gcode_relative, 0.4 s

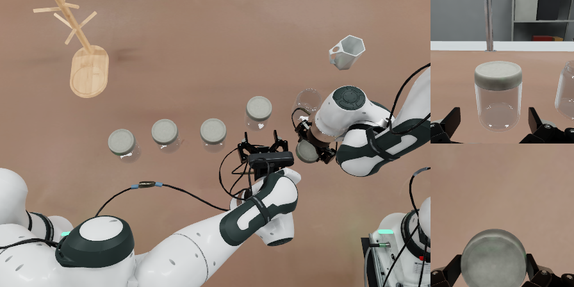R 275 -282 10, -3 1 -100, -80 -59 1, 83. L 315 -114 73, 97 5 -24, 5 -100 0, 89. Camera -91 17 1042, 36 1 -93, -1 -100 -1

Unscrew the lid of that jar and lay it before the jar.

T1 G91 G1 X-0.8 Y-0.2 Z1.1 A0.2 B-0.3 C0.0 S88.6
T2 G91 G1 X14.7 Y-4.4 Z-4.9
